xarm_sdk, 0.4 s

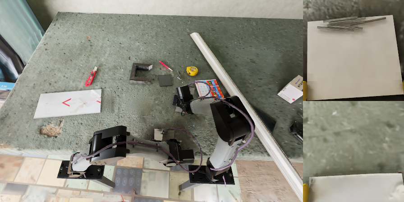R 399 -213 14, 62 -15 -77, -23 -97 1, 90. L 141 -81 20, 64 6 -77, -3 -100 -10, 90. Camera -125 -12 835, 53 0 -84, 3 -100 2
right.set_servo_cartesian([398.6, -213.3, 14.3, 179.4, -39.9, -12.8])
right.set_gripper_position(811)
left.set_servo_cartesian([140.6, -81.0, 19.6, -172.9, -39.2, -6.0])
left.set_gripper_position(813)

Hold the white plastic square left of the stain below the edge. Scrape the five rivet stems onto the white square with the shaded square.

right.set_servo_cartesian([400.6, -212.5, 12.3, 179.1, -40.8, -12.3])
right.set_gripper_position(679)
left.set_servo_cartesian([136.4, -100.9, 13.1, -179.4, -35.8, -4.3])
left.set_gripper_position(680)
